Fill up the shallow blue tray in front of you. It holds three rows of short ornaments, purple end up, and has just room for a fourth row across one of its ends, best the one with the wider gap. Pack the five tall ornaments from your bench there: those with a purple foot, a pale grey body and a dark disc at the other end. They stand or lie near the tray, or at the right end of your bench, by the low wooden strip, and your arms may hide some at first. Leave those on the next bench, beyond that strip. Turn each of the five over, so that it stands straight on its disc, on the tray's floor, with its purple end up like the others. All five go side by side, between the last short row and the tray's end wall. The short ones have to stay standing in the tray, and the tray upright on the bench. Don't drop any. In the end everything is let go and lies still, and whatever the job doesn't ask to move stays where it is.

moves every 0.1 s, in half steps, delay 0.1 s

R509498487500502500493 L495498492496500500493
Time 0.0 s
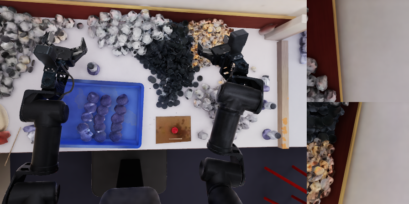C597 R577679315478560577596500528107e569641192 L442679316515527595599498485107e428645179

R518496476500502500493 L488498483490498499493
R532496457498504500486 L477496472484498500486
R543494444496506500486e539500448 L472494464480498500486e442488479
R543494446496506500486e543498448 L473490466482496500486e438486484
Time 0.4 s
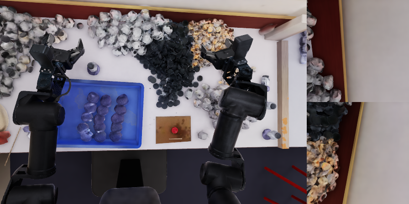C597 R580678309479560577597501526095e571642187 L439679312515536592599496486095e426645177

R549498443496506496486 L476492464482500502486
R544500440498506498486 L478496462480500500490
R546500437498506498486 L468492461478496500494
R530502459498504498486e522494462 L480492478488498501500
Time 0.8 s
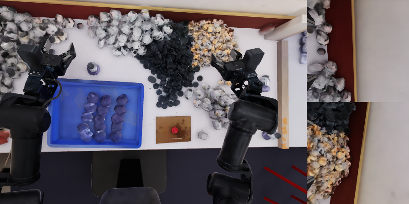C597 R589677298482561577598501521076e577642177 L434678304514550586599493488078e417643174

R530502459498504500489e524492462 L480492478488498501500e476492498
R539502446496506498493 L474502464480498500500e472490499
R548506437496508498500 L467494465480496500500
R528504459 L478494478488496499500
